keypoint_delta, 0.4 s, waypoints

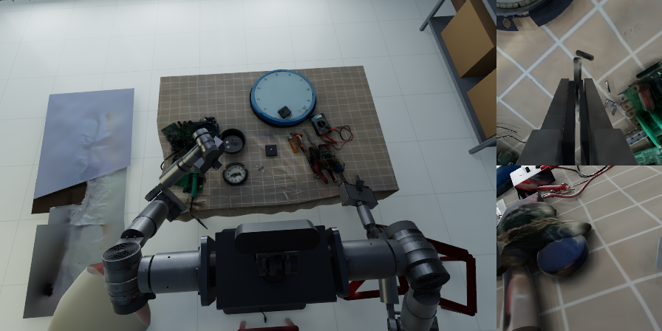R 447 1163 401, -5 38 92, 93 34 -9, 80. L -183 1141 447, 0 100 -1, -61 -1 -79, 2. Camera 1213, -2 93 37, 100 2 0

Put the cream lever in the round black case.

R502501500500500500500500500 L581500607507499502494499499
